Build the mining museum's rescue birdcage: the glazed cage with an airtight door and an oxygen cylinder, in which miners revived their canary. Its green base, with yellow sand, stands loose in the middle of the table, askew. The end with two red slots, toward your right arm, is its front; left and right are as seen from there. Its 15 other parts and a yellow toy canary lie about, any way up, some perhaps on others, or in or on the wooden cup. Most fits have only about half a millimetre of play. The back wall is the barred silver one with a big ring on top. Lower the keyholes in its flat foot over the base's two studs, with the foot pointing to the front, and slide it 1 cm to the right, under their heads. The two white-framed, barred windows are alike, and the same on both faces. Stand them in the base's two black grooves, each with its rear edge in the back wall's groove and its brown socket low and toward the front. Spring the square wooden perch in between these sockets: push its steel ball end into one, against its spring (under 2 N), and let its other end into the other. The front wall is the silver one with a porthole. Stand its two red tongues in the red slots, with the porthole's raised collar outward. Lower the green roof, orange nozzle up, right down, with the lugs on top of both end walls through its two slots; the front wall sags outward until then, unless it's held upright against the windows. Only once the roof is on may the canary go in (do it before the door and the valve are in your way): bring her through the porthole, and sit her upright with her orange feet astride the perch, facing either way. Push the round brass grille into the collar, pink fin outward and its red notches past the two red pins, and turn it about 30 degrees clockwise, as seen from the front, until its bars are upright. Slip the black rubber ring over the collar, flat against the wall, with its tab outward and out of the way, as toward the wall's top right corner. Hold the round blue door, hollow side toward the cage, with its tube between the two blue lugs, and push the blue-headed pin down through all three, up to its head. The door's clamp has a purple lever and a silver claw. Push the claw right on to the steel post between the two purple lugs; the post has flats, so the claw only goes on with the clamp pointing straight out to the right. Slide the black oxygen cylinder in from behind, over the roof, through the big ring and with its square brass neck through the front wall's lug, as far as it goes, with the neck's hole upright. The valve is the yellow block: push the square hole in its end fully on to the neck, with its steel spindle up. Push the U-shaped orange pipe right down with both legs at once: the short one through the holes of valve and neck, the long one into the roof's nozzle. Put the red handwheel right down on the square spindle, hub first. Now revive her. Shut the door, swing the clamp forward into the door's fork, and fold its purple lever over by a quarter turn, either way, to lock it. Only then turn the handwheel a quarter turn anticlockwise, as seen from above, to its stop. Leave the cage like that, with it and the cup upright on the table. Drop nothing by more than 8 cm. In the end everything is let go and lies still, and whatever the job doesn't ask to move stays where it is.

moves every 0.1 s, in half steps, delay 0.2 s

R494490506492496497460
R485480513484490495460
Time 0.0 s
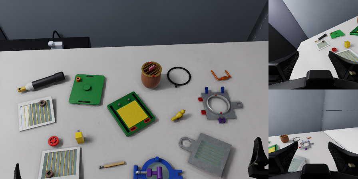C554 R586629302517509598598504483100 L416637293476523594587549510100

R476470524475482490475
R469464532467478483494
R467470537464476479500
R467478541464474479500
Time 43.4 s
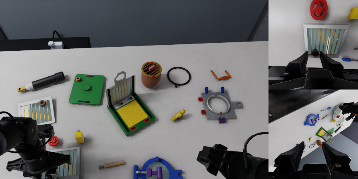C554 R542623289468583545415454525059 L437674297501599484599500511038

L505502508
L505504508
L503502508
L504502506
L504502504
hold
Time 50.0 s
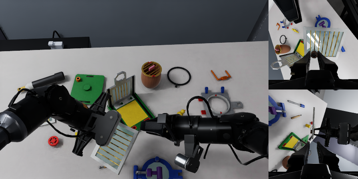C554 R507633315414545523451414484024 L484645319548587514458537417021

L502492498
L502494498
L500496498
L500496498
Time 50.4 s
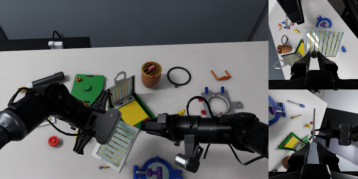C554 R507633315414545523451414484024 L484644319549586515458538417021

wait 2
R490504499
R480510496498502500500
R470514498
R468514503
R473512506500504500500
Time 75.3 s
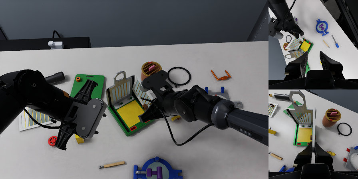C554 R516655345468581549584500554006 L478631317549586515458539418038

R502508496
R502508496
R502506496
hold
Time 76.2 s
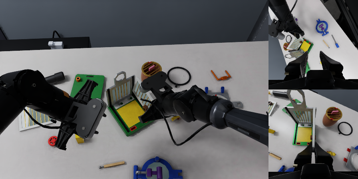C554 R516656345469582548584500555006 L478631317549586515458539418038

R495498510481500488495
R495498508483500489495
R495500508487500491495
R496500506489500493495
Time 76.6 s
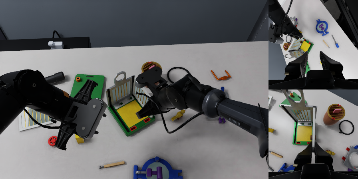C554 R515656346474588541584499555006 L478631317549586515458539418038

R498498506492500495495
R498500506492500495495
R498500506494500498495
R498500506
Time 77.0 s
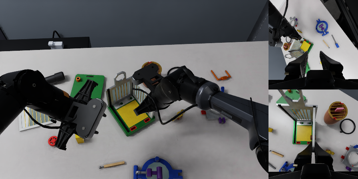C554 R514656347478591535584499555006 L478631317549586515458539418038

R500500504
hold
hold
hold
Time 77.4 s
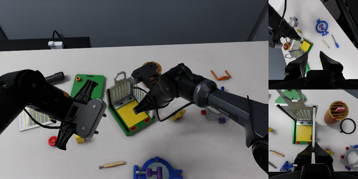C554 R514656347479592532584499555006 L478631317549586515458539418038

hold
hold
hold
hold
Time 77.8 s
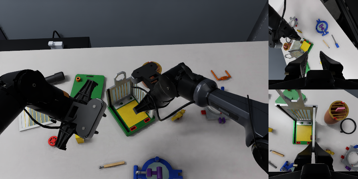C554 R514656347479592532584500555006 L478631317549586515458539418038

R498496502
R496494502500500498495
R496494502
R494492502
R494492504
R496492506
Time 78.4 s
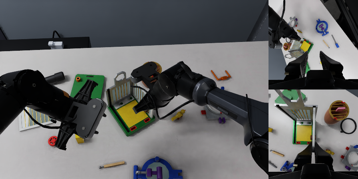C554 R514656348480593531584500555006 L478631317549586515458539418038

R495494508
R493494507
R494494506
R494494506
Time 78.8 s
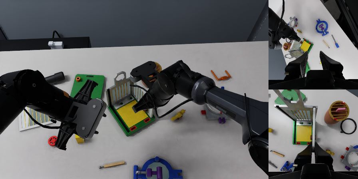C554 R514656348480593531584500555006 L478631317549586515458539418038

R494496506
R495496508
R496498506
R496496506
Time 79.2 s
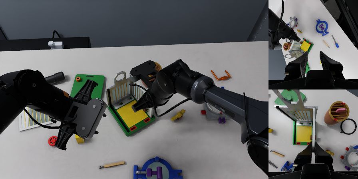C554 R513656349480593530584500555006 L478631317549586515458539418038

R496498506
R496498506
R496498506
R496498506
R496498506
R496498506
R496498506
R496498506502500502520 L487506509498490498523
R498498504502500502520 L474512518496480496523
R502486494500500500514 L458524529493468493511
R514472479 L449532536491460489500
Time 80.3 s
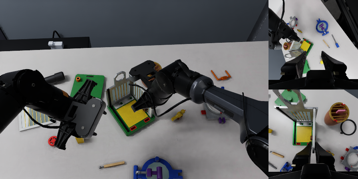C554 R513656350480593532583499555017 L476631318549586516460538417054

R520452470494500498500 L445534542493454487500
R525432464494500498500 L442536546493452487500
R522446470494500498500 L442538546493452487500
R516466479 L442540546491452487500
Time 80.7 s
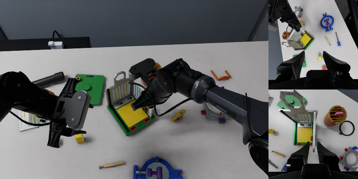C554 R513654349479592532583499555025 L469635322548585521476536410060

R513484485 L442542546489452487500
R513490487 L442544548489452485500
R511490489 L440544547491452485500
R511490487 L440544545491452487500
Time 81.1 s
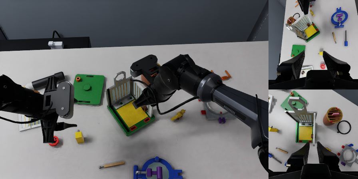C554 R514648347479593532583499555025 L457640330546583532506533406060

R511492491 L438544545491450487500
R506494494 L438542545489450487500
R504498496 L438544545489450487500
L438544545489452487500
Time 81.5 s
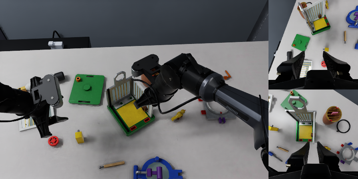C554 R515647346480593531583500555025 L447646337542581540532528410060

L438542547491452487500
L436538549493450487500
L436536551493450487500
L438532549495452488500
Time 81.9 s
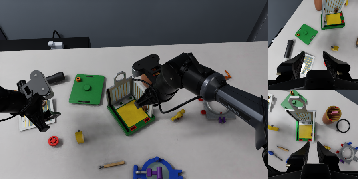C554 R515647346480593530583500555025 L437653344536581545556520420060

L455524535497466492500
L462522529497470492500
L466520527496474494500
L466520527496474494500
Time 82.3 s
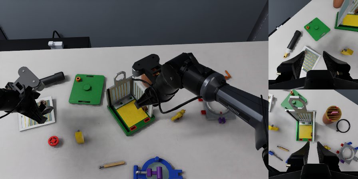C554 R515647346480593530583500555025 L428657350530581550574514434060

L470518526498476494500
L478514520498482496500
L483512517498486498500
L483510515498486498500
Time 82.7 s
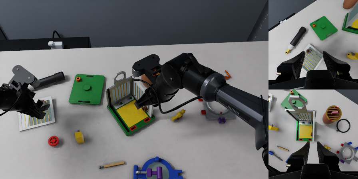C554 R515647346480593530583500555025 L423660353526581552581510443060

L481512515498486498500
L479514514498488498500
L479514514498488500500
L481512513500490500500
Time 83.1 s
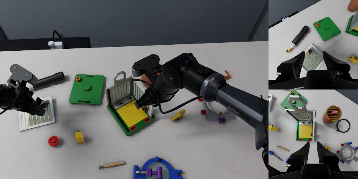C554 R515647346480593530583500555025 L422661355525581553585508448060

L487508509500492500500
L492506505
L494506506
L494506506
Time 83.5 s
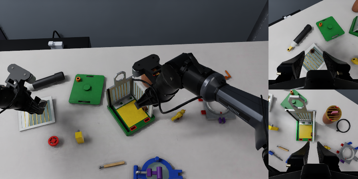C554 R515647346480593530583500555025 L420662356523582553587507451060

L494506506
L496504504
hold
hold
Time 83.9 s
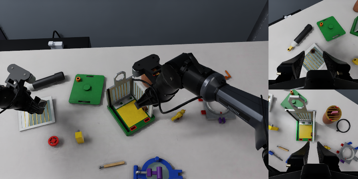C554 R515647346480593530583500555025 L419662356523582553588507452060

hold
hold
L502512506500500502479
L501522512500500502479
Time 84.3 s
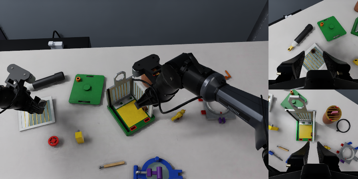C554 R515647346480593530583500555025 L419663356522582553588507453060

L503532516500500502489
L507532517
L509528515
L509520511
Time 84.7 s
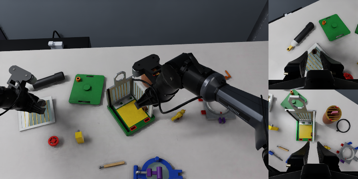C554 R515647346480593530583500555025 L418667358521582553589507454039

L507516511
L507514509
L507514509
L507514507
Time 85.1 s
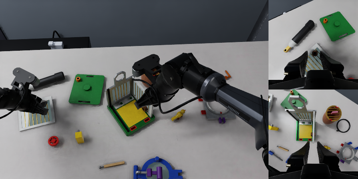C554 R515647346480593530583500555025 L419671360521582553589507454039

L509512507
L507510507
L508506505
L508502503
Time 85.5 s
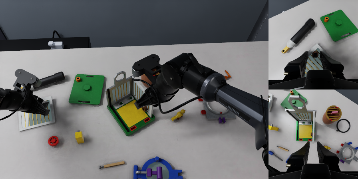C554 R515647346480593530583500555025 L419673361521582553589507454039

L508500501
L508498501
L508500501
L506500500
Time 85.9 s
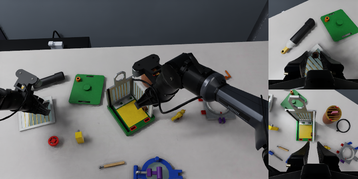C554 R515647346480593530583500555025 L419674361521582553589508454039

hold
hold
hold
R518508477494502498500 L500500500498498500461
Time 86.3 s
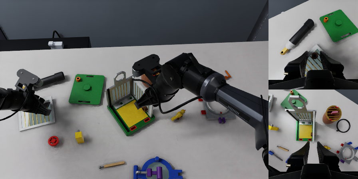C554 R515647346480593530583500555025 L420674361521582553588508453039

R536516455488504495500 L500500500498498500461
R547520436487504493500 L500494500500500500477
R550522428485504491500 L500488500500500500481
R548520426485504491500 L500482500500500500481
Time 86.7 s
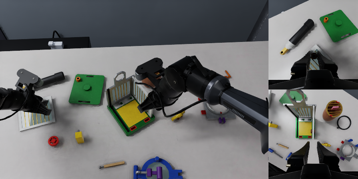C554 R519648341482594528584500554025 L420674361521582553588507454021

R534514445489502493500 L500482500500500500481
R533512442491502493500 L508468497500502498490
R533512434491500493500 L517454493500502498490
R538514423489498493500 L523442492498504496490
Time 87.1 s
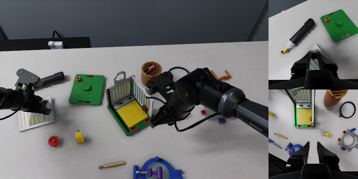C554 R526650330486597521584500554025 L419673361520583553589507455020

R529512440491498493500 L519450493
R527510440495494492500 L535454483494504494490
R527508432499492492500 L552454472491506489490
R534508420499488490500 L569450463489508487490
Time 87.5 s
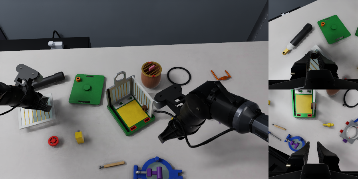C554 R532652320489598516584500554025 L422667360522583552589505454020

R527506444501490492500 L553460470491506489490
R520502455507486493500 L555466468491506489490
R517498457511482491500 L561468465489506489490
R516496453513476491500 L572464458485508487490
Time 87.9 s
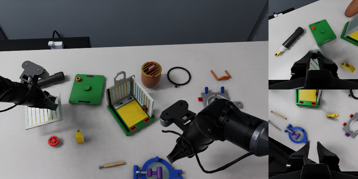C554 R537652309491598515580498559025 L432662356529584546587497451020

R511496469511482493500 L553474464489506489490
R503494482514482495500 L555478460487506489490
R497490488516480495500 L561476461487506489490
R495488488518476495500 L574474454485506485490
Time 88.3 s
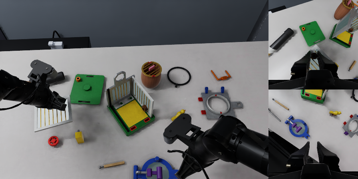C554 R539652302493598519574492567025 L441658352535584541585489449020

R494490494514484497500 L555480460487504489490
R492490497516484497500 L557484460487504487490
R488486499518480497500 L565484459485504485490
R484484501520476498500 L578482452483506483490
